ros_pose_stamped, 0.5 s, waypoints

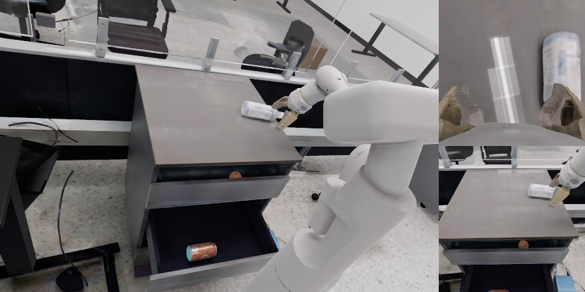R 594 -196 89, 27 34 -90, 96 -19 22, 102. Camera -208 510 700, 65 -41 -64, -29 -91 29
pose: {position: {x: 0.5935, y: -0.1958, z: 0.0887}, orientation: {x: -0.740, y: -0.635, z: -0.219, w: 0.040}}
gripper: {position: 0.1022}

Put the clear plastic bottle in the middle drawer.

pose: {position: {x: 0.6805, y: -0.2202, z: 0.0943}, orientation: {x: -0.744, y: -0.631, z: -0.219, w: 0.001}}
gripper: {position: 0.1070}
